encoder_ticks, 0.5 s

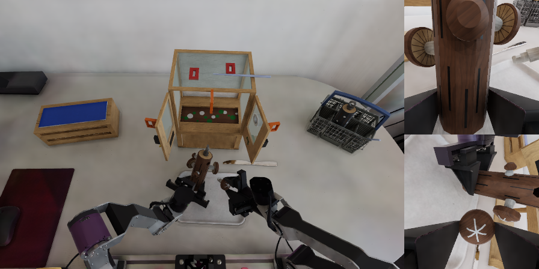R joints 35 70 18 17 -8 -75, 254 -97 101, 59 55 -59, 63 13 76, 46. L joints -52 109 29 47 -18 -13, 289 9 45, 75 -43 -50, -50 -87 0, 51. Camera 5 1 848, 52 -1 -85, -1 -100 1
2446,2850,2250,2245,1960,1196,46,1455,3293,2375,2584,1839,1897,51

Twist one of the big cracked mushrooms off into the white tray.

2380,2943,2290,2179,1887,1115,43,1452,3293,2373,2585,1842,1900,10
